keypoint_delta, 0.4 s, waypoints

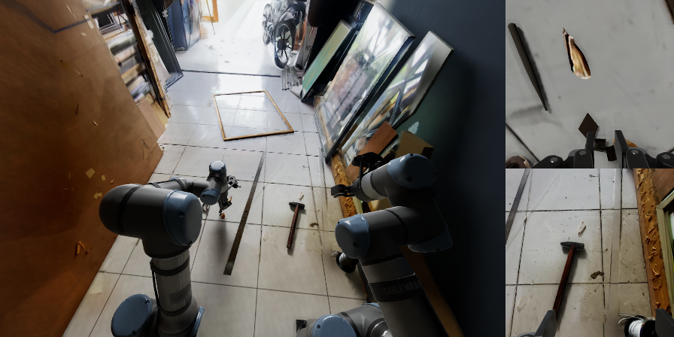R 353 562 429, 4 89 45, 100 1 -9, 88. L -134 948 632, 0 100 0, 75 0 -66, 23. Camera 986, 2 71 70, 100 -3 0

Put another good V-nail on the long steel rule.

L495524498495500502504500499
